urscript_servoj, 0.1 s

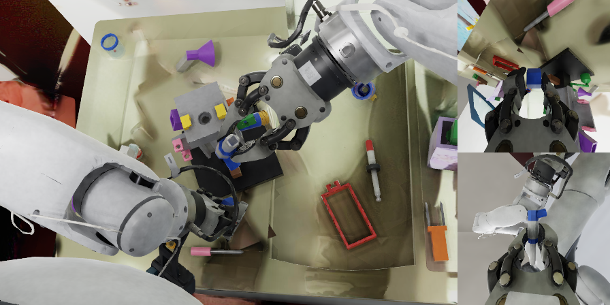R joints 15 -36 -19 -100 95 53 62, 284 -69 347, -50 78 -37, -67 -62 -41, 19. L joints -10 -77 39 -117 125 -46 -7, 262 -8 95, 21 -26 -94, 49 86 -13, 27. Camera 105 -205 847, 31 25 -92, 11 -97 -23
servoj([0.2647, -0.6266, -0.3385, -1.7438, 1.6498, 0.9260, 1.0744]) # right
rq_move(214) # right
servoj([-0.1683, -1.3468, 0.6779, -2.0470, 2.1776, -0.8102, -0.1165]) # left
rq_move(198) # left

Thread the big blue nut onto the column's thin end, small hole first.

servoj([0.2603, -0.6281, -0.3488, -1.7350, 1.6352, 0.9290, 1.0598]) # right
rq_move(255) # right
servoj([-0.1264, -1.4232, 0.6955, -1.9759, 2.1558, -0.8483, -0.1271]) # left
rq_move(255) # left
